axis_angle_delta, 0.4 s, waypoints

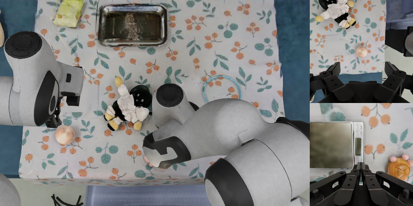R 343 -35 51, 0 0 -100, -100 1 0, 1. L 321 253 307, -4 2 -100, -100 -1 4, 85. Camera -1 -19 1278, 34 2 -94, 6 -100 0

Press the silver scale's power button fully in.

right position: 0.1 0.0 -0.4; rotation: 0.14 -0.99 -0.02 0.1; gripper: 0.0
